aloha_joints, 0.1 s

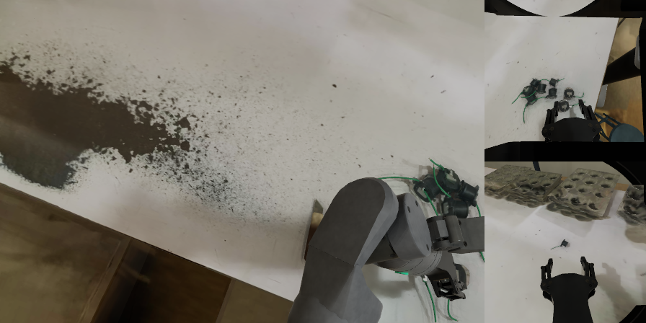R joints 3 45 32 -102 0 58 72, 465 -430 178, 73 33 -60, 39 -92 -3, 72. L joints 67 68 -64 -127 -34 35 -69, 260 276 103, 16 -57 -81, -92 -38 9, 51. Camera 113 508 758, 29 11 -95, 30 -95 -1
[1.164, 1.192, -1.110, -2.210, -0.601, 0.613, -1.210, 0.71, 0.048, 0.779, 0.563, -1.775, -0.007, 1.011, 1.250, 1.00]

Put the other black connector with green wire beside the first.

[1.161, 1.193, -1.111, -2.208, -0.602, 0.613, -1.209, 0.72, 0.048, 0.779, 0.563, -1.775, -0.007, 1.011, 1.250, 1.00]
